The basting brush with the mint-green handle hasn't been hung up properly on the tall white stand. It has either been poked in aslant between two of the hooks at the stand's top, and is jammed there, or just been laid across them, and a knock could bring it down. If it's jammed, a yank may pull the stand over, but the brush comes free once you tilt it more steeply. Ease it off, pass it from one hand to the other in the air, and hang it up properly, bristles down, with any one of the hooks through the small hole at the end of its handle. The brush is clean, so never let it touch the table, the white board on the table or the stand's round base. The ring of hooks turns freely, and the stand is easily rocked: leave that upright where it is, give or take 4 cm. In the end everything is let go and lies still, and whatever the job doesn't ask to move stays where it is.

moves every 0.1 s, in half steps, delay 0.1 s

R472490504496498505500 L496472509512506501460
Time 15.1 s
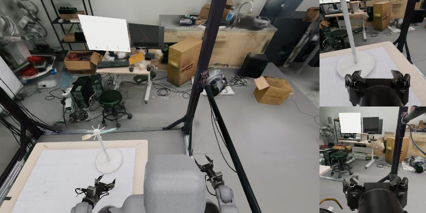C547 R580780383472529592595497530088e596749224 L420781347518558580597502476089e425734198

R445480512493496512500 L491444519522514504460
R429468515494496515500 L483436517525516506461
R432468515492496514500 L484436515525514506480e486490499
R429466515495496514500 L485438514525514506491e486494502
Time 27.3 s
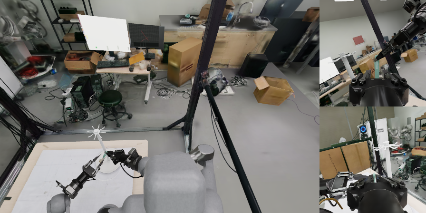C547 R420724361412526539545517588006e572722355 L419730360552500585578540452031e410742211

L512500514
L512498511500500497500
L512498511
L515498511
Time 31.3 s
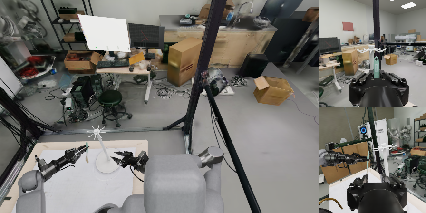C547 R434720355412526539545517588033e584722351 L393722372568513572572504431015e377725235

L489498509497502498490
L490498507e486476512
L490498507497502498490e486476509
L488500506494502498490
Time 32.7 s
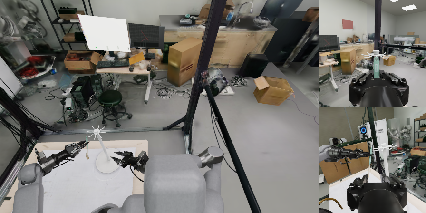C547 R434720355412526539545517588033e584722351 L393718377569514571571499430015e373719240

hold
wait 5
L502500501
L503500502
L506502505
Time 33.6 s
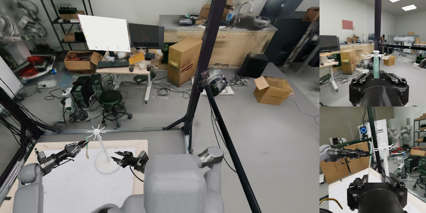C547 R434720355412526539545517588033e584722351 L394717377569514571572499430015e373719240

L508504506
L511506508
L513506512
L516508512506502495490
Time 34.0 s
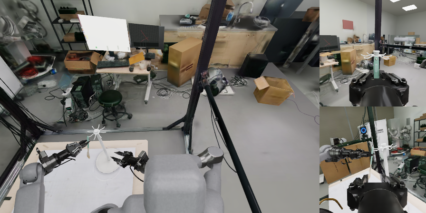C547 R434720355412526539545517588033e584722351 L395718379569513571572499430015e373720241

L516506512510502490490
L507510508505500494490
L504506508509498491490
L506502509513498485490
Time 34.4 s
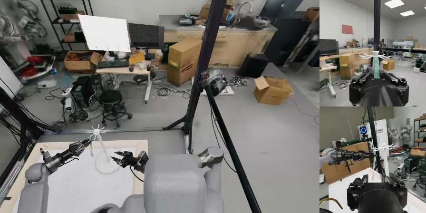C547 R434720355412526539545517588033e584722351 L398718381570504571571500430015e373721242

L507506508516500482490
L506504509519500481490
L506504509518500479490
L505506506512500484490
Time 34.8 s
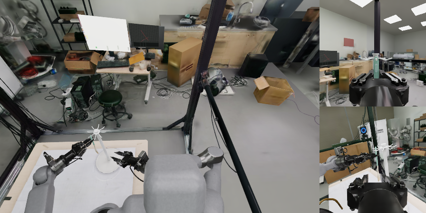C547 R434720355412526539545517588033e584722351 L399718383570487571571499430015e375725243

L502506504505500494490
hold
hold
L497504500
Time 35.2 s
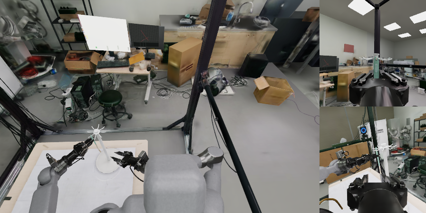C547 R434720355412526539545517588033e584722351 L400719383569481570571498430015e376728244

L497504500
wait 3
L500500500500500500532
L500500500500500500532
L500500500500500500525
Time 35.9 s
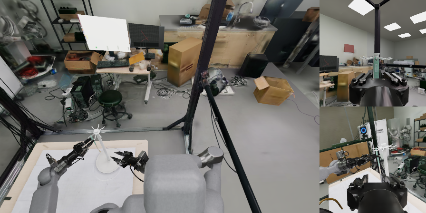C547 R434720355412526539545517588033e584722351 L400719383569481570571498430038e376728244

L500500500500500500508
hold
hold
hold
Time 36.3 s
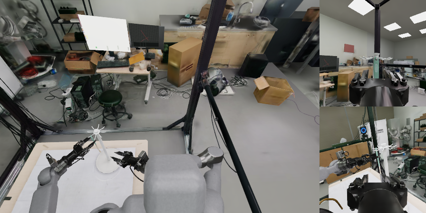C547 R434720355412526539545517588033e584722351 L400719383569481570571498430045e376728243

hold
L486500485
L471500472
L458498467
L459496468
L464494471
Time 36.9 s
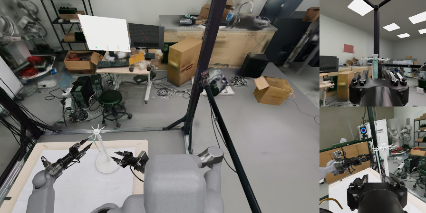C547 R434720355412526539545517588033e584722351 L394718377569481570571499429045e377728241

L464476471
L462456467
L475468480
L491492496
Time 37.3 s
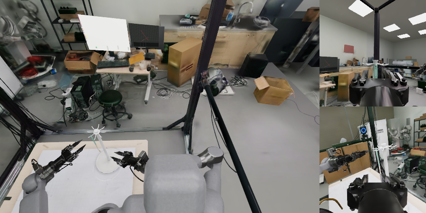C547 R434720355412526539545517588033e584722351 L388712371569481570571499430045e377728239

hold
hold
hold
hold
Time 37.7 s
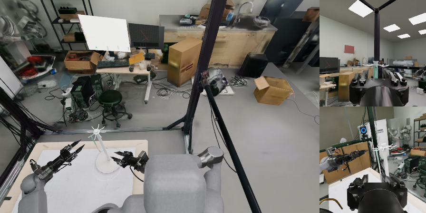C547 R434720355412526539545517588033e584722351 L388712371569481570571499430045e377728238

hold
hold
hold
hold
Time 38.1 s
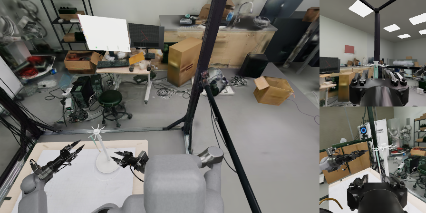C547 R434720355412526539545517588033e584722351 L388712372569481570571499430045e377728238

hold
hold
hold
hold
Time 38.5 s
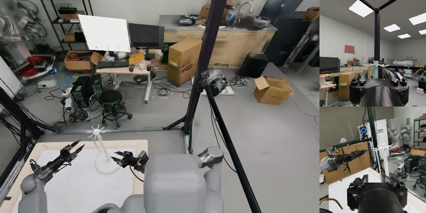C547 R434720355412526539545517588033e584722351 L388712372569481570571499430045e377728238

done
